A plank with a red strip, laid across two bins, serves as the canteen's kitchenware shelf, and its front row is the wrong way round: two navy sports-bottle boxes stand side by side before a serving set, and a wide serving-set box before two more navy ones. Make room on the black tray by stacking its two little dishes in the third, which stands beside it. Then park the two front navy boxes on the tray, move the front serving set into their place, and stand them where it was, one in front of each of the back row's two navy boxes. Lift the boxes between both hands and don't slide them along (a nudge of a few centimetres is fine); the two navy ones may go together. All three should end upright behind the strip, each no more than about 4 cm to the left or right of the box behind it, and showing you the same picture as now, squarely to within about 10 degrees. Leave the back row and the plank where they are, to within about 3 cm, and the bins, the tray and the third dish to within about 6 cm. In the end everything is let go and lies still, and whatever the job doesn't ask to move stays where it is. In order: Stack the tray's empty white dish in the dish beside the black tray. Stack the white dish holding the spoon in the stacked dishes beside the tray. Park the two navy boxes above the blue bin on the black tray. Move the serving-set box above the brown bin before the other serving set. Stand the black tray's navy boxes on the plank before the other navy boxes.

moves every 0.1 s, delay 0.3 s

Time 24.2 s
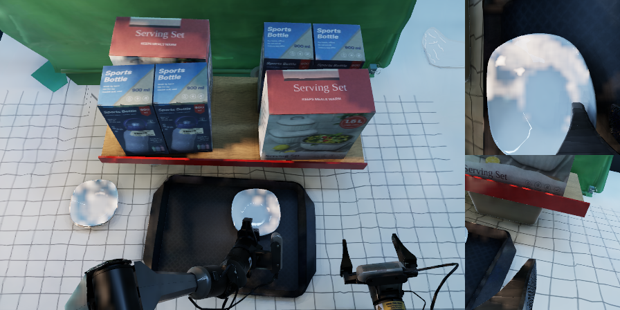C564 R577702297498526597598480507100 L517736309531576557500560420024

L504496502
L502497501
L501498501
hold
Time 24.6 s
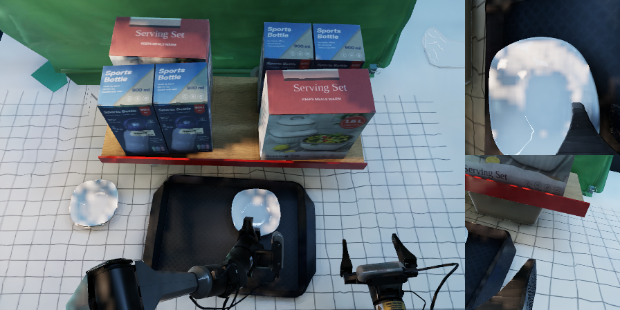C564 R577702297498526597598480507100 L518736309531576557501560420024

hold
L500499500500500500476
L500500500500500500476
L500500500500500500491
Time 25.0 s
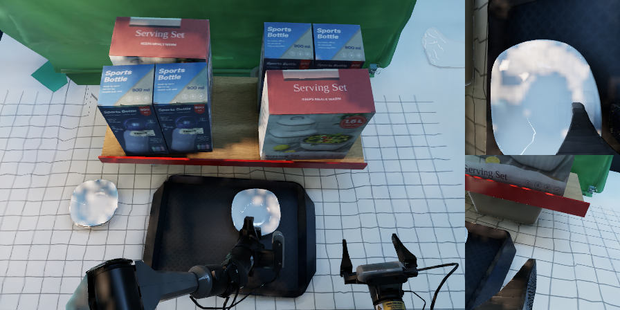C564 R577702297498526597598480507100 L518736309532575558501560420024

L498504498
L498504497
L499504498
L500493498499498501496
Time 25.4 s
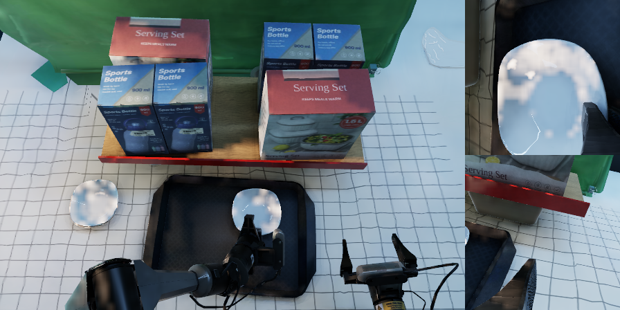C564 R577702297498526597598480507100 L518734310532574559502561421005

L500482498500495501496
L499469499500489501496
L496458501501482500496
L483460505502478500496
L470466507503476500496
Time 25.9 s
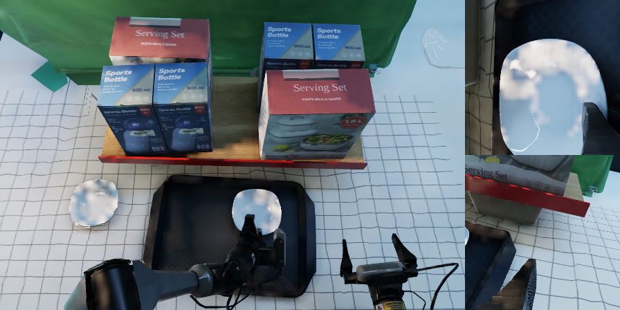C564 R577702297498526597598480507100 L518733310529576558503560420005

L459477508503477500496
L456483508503478500496
L463488506502482500496
L460491508502482500496
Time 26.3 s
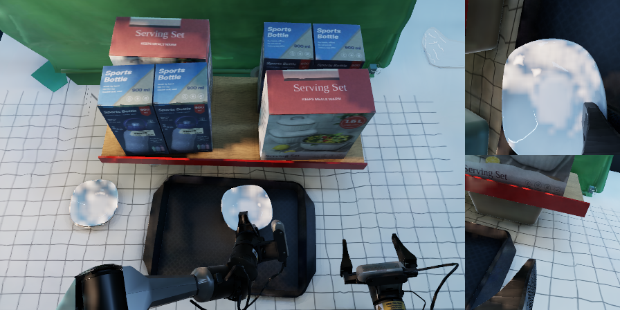C564 R577702297498526597598480507100 L513725311515576563520561423005

L457491509502481500496
L461491509502483500496
L459491509503482500496
L456491509503481500496
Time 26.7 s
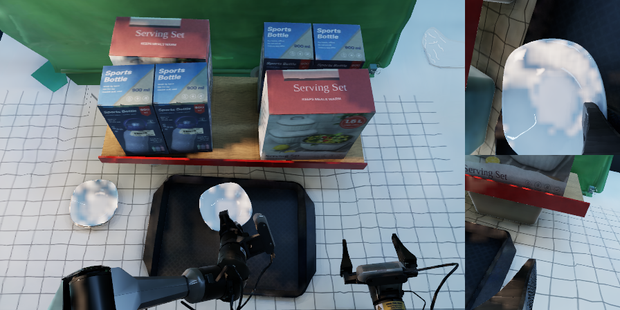C564 R577702297498526597598480507100 L501723312502576565533561428005

L460491509503483500496
L458491509502482500496
L456491510502481500496
L459491508502483500496
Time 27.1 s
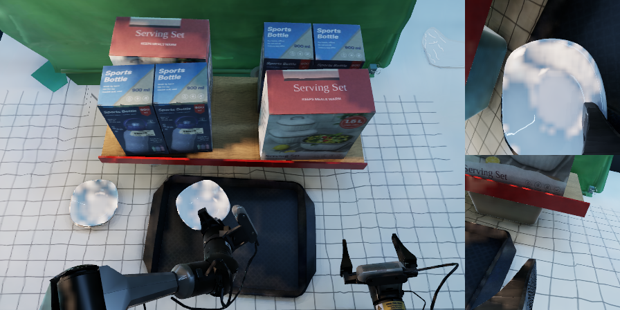C564 R577702297498526597598480507100 L489723315490575565545562436005

L457492509503482501496
L455492509503481501496
L458492508503483501496
L456492508502482501496
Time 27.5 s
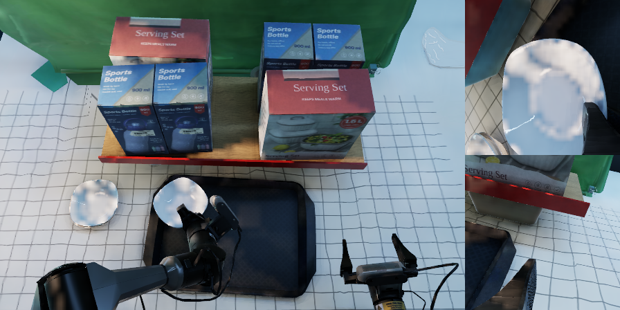C564 R577702297498526597598480507100 L477723318478575563556562445005

L454492509502482501496
L457492508502483502496
L455492508503483502496
L454492508503482502496
